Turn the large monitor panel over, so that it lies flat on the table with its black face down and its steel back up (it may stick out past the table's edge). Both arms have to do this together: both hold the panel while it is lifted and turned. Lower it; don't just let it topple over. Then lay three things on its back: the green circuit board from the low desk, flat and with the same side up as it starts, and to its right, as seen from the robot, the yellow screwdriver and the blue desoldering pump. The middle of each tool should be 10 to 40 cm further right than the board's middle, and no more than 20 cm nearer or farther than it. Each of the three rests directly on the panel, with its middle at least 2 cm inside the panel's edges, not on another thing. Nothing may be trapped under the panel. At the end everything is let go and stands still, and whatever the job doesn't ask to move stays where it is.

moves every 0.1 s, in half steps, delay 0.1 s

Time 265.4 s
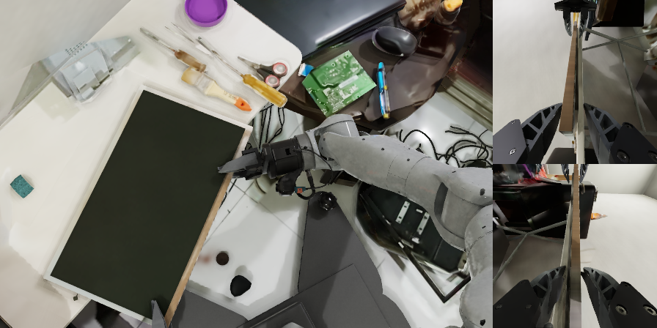C575 R484736312403499476501400500029e588685281 L455736248473500596500600500030e498675142

R499502504501498498472 L504498501500498500471
R498500499500500500482 L503500500500500500483
R498500499500500500482 L503500500500500500483
R498500499500500500482 L503500500500500500483
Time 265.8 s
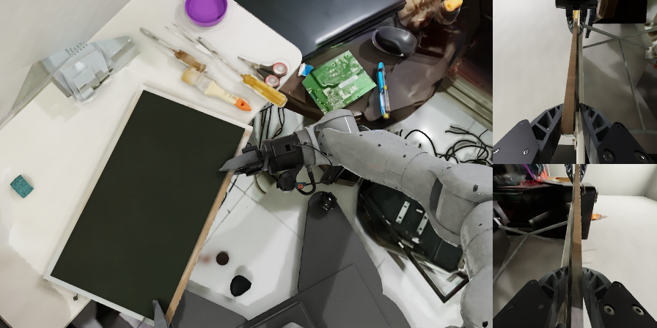C575 R484736313403500475500400500018e587685282 L455736248471500596500600500018e499675142

R496486502498502496490 L494488505498502496490
R492474504496504492490 L484474508496504492490
R488460506494506488490 L472460515495508487490
R487452508493508485490 L466452520493512485490e466476471
R483436510489512480490e559468503 L453436528489516480490e454474468
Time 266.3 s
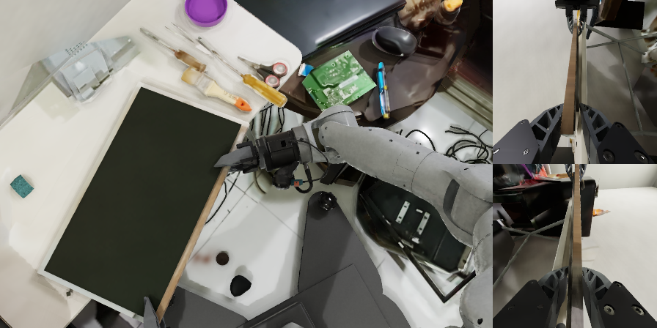C575 R482731314403507479492400504018e593683282 L451731250475506597508600496018e497672139

R479422512486514475490e558458512 L444424534487518474490
R478416511485514472490 L440416536484518474490
R478414511485514472490 L439414535484518474490
R480420508487512476490 L446420531486516478490
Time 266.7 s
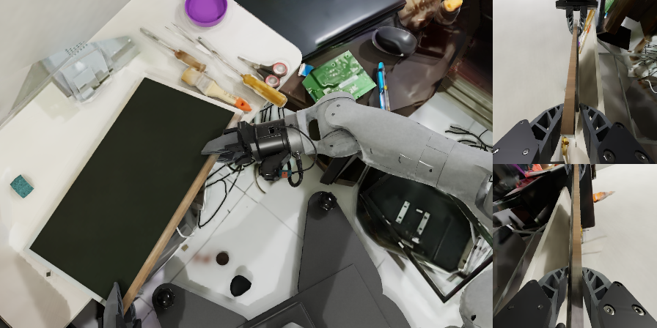C575 R477718317404525488473405518018e602676284 L440718256489521597529594483018e486668134

R480428508488510479490 L453430528487514484490
R481430509487510481490 L459432527485512482490
R481428509485510480490 L459430527485512480490
R480424508482508477490 L461428524483510478490
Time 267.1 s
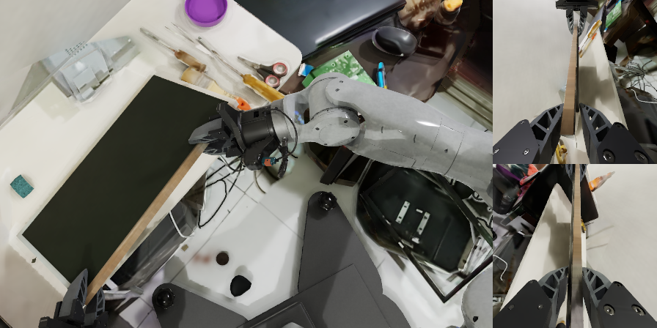C575 R474707318410542491458415532018e602670288 L431707261503534594543584468018e469665133

R480422508481508475490 L461426521482510477490
R482426505481508475490 L466430517480508476490
R483428503480506476490e446484535 L471432514480506476490
R487434501478504475490e441482535 L478438507478504475490
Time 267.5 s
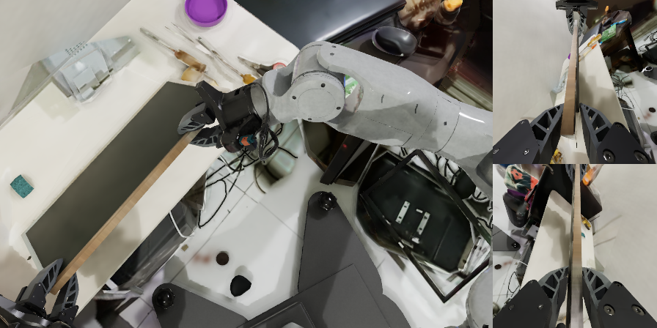C575 R472695317420559488443433548018e596666295 L426695264517548586557566452018e451659136

R490438498478502475490 L482442502478502475490
R493446495478500475490 L491450496480500476490
R495452494478498475490 L496456492480500476490
R499462492478498475490 L501466488478498475490
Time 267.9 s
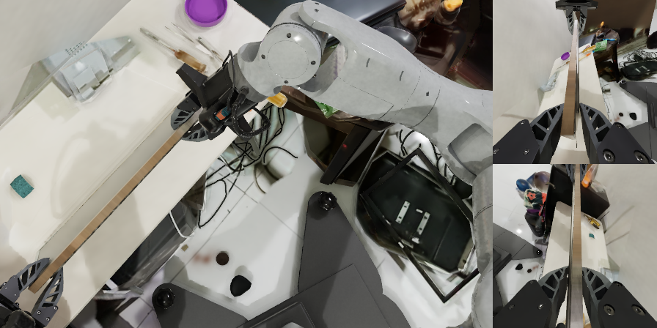C575 R471687315434572476432457559018e584661302 L425687262530558576568543441018e439654141

R501466491478498475490 L506470485478496475490
R504480488477496474490 L511482481477496474490
R504488488477496474490e457442523 L515492479478494472490
R503496492485496482490e477448518 L509500487485496482490e494500505
